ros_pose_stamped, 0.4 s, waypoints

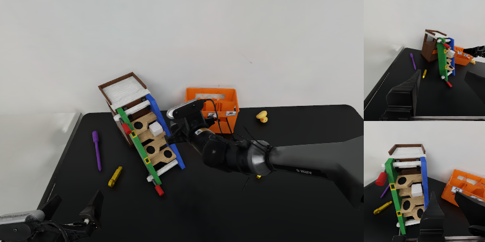R 404 58 190, 80 41 -44, 47 -89 1, 44. L 175 288 201, 94 -6 -33, 0 -99 17, 100. Camera 27 36 628, 65 3 -76, -1 -100 -4
right_pose: {position: {x: 0.4037, y: 0.0583, z: 0.1900}, orientation: {x: -0.822, y: -0.205, z: -0.517, w: 0.123}}
right_gripper: {position: 0.0445}
left_pose: {position: {x: 0.1750, y: 0.2883, z: 0.2012}, orientation: {x: 0.815, y: 0.050, z: 0.574, w: 0.069}}
left_gripper: {position: 0.0996}

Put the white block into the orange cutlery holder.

right_pose: {position: {x: 0.3668, y: 0.0902, z: 0.1896}, orientation: {x: -0.804, y: -0.254, z: -0.513, w: 0.162}}
right_gripper: {position: 0.0453}
left_pose: {position: {x: 0.1751, y: 0.2882, z: 0.2013}, orientation: {x: 0.814, y: 0.050, z: 0.574, w: 0.070}}
